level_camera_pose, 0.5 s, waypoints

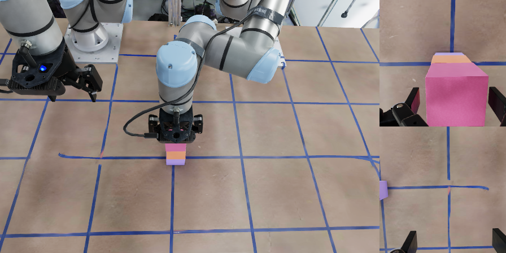R -245 487 348, 0 100 0, -100 0 -4, 86. L -4 638 333, 0 100 0, -100 0 -3, 81. Camera 795, 5 86 50, 100 -6 0
R439622337500600500400500496086 L499659333500600500400500497081

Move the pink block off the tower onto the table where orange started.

L501650333500600500400500497086
